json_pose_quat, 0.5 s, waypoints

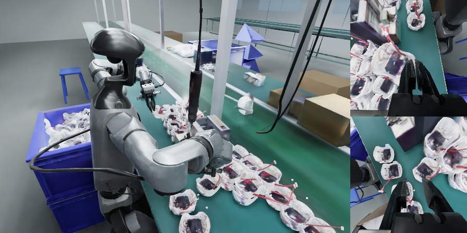R 211 -166 117, 8 53 -84, 87 -45 -20, 32. L 168 208 157, 3 -63 -78, -99 9 -11, 5. Camera -50 -572 583, 34 80 -50, 92 -39 0
{"right": {"position": [0.211, -0.166, 0.117], "rotation": [0.220, -0.835, -0.475, -0.173], "gripper": 0.032}, "left": {"position": [0.168, 0.208, 0.157], "rotation": [0.208, 0.622, -0.709, 0.259], "gripper": 0.005}}

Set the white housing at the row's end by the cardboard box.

{"right": {"position": [0.219, -0.092, 0.172], "rotation": [0.193, -0.816, -0.526, -0.143]}, "left": {"position": [0.153, 0.077, 0.143], "rotation": [0.229, 0.539, -0.763, 0.276], "gripper": 0.000}}
